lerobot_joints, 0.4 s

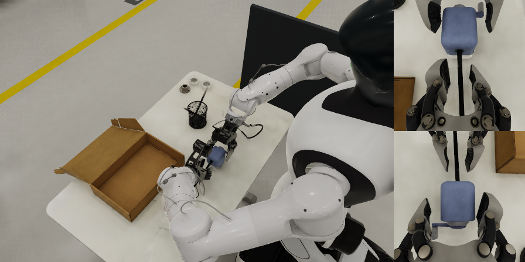R joints -29 -50 -2 -91 -38 -29 18, 389 -13 64, 2 73 -68, 100 -3 0, 84. L joints 21 -48 18 -81 44 -37 8, 397 57 54, -4 -80 -60, -100 5 0, 35. Camera 47 666 1126, 35 -54 -77, -84 -54 0
{"right_j1.pos": -29.5, "right_j2.pos": -49.6, "right_j3.pos": -2.4, "right_j4.pos": -90.7, "right_j5.pos": -38.3, "right_j6.pos": -29.0, "right_j7.pos": 17.9, "right_grip.pos": 66, "left_j1.pos": 21.0, "left_j2.pos": -47.9, "left_j3.pos": 18.0, "left_j4.pos": -80.8, "left_j5.pos": 43.8, "left_j6.pos": -37.3, "left_j7.pos": 7.9, "left_grip.pos": 28}

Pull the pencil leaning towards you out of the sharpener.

{"right_j1.pos": -30.1, "right_j2.pos": -51.1, "right_j3.pos": -2.8, "right_j4.pos": -88.5, "right_j5.pos": -39.0, "right_j6.pos": -28.7, "right_j7.pos": 17.5, "right_grip.pos": 35, "left_j1.pos": 22.6, "left_j2.pos": -47.6, "left_j3.pos": 17.9, "left_j4.pos": -77.4, "left_j5.pos": 47.8, "left_j6.pos": -39.1, "left_j7.pos": 15.3, "left_grip.pos": 0}
